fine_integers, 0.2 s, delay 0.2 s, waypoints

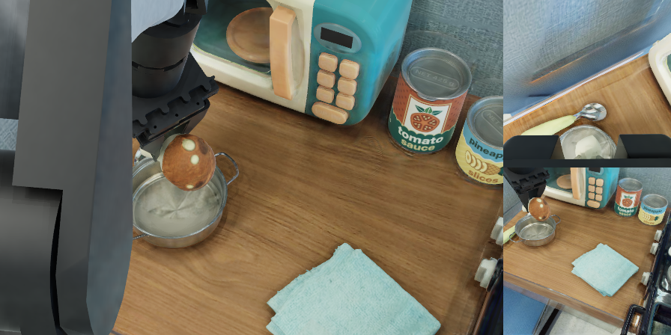R 345 150 77, 17 34 -92, 89 -45 0, 13. Camera 2 -112 624, 53 27 -81, 45 -89 0
34466,14996,7667,-24614,-15220,-4935,1336

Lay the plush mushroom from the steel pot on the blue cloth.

33910,14768,7774,-24550,-15314,-4545,720
